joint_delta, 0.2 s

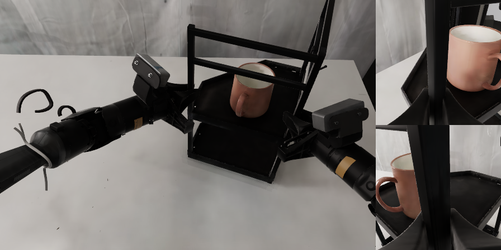R joints 2 67 -34 -65 -31 57, 353 -200 246, 86 43 -26, 44 -90 -3, 21. L joints -27 98 -62 58 -31 -51, 413 -4 241, 60 -76 -24, -78 -63 5, 14. Camera -6 -10 707, 59 2 -81, 3 -100 0

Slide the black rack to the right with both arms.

R435468510498472499479 L480557399559488458486
